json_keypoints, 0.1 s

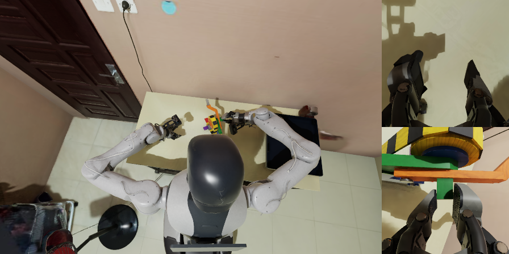R 471 -149 156, 16 87 -47, 62 29 73, 20. L 393 152 111, 27 -55 -79, -83 -54 9, 52. Camera 26 56 1227, 34 1 -94, -1 -100 -1
{"right": {"points": [452.5, -253.3, 213.3, 458.7, -155.1, 141.7, 483.9, -143.5, 171.2]}, "left": {"points": [360.6, 217.7, 205.9, 363.0, 132.1, 114.4, 423.2, 171.3, 107.8]}}

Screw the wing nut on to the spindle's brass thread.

{"right": {"points": [452.3, -253.3, 213.1, 464.9, -152.2, 149.0, 477.4, -146.5, 163.6]}, "left": {"points": [366.2, 232.8, 214.0, 360.9, 160.5, 110.7, 423.9, 206.1, 105.0]}}
